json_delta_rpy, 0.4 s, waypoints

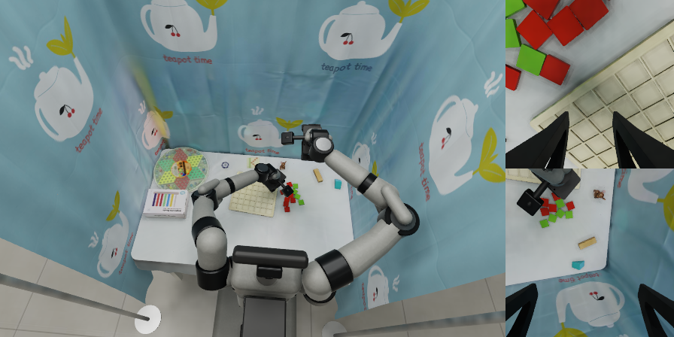R 474 -134 418, 31 0 -95, 95 2 31, 89. L 481 -35 56, 0 -9 -100, -72 69 -6, 37. Camera -185 45 1314, 52 2 -85, 8 -100 2

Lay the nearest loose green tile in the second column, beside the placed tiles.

{"right": {"position": {"x": -0.1, "y": 0.0, "z": 0.0}}, "left": {"position": {"x": -36.8, "y": -120.8, "z": -4.2}, "rotation": {"roll": 4.4, "pitch": -0.1, "yaw": -28.5}, "grip": 0.42}}
